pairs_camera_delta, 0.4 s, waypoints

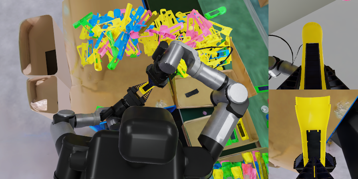R 84 -29 1003, -18 30 94, 62 78 -13, 4. L 74 -17 1025, 74 -63 -22, -62 -77 13, 41. Camera 1231, 1 -32 -95

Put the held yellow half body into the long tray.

R: position x=+11 y=-8 z=+3 rotation rx=+0.1 ry=+0.0 rz=-0.1 grip=+53 | L: position x=+0 y=+0 z=+0 rotation rx=+0.0 ry=+0.1 rz=+0.0 grip=-10
